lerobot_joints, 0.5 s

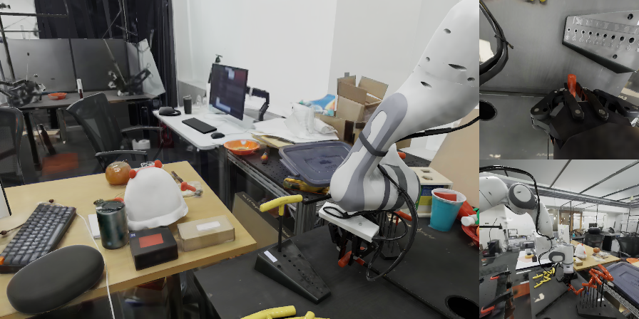R joints 4 59 -9 -104 32 165 52, 600 -79 47, 7 2 -100, 99 8 8, 25. Camera 246 601 610, 71 -60 -36, -64 -77 0
{"j1.pos": 3.5, "j2.pos": 59.0, "j3.pos": -8.9, "j4.pos": -104.0, "j5.pos": 32.3, "j6.pos": 165.5, "j7.pos": 51.5, "grip.pos": 29}

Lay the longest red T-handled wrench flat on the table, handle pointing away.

{"j1.pos": 1.5, "j2.pos": 63.5, "j3.pos": -7.8, "j4.pos": -99.8, "j5.pos": 32.8, "j6.pos": 167.7, "j7.pos": 50.6, "grip.pos": 0}
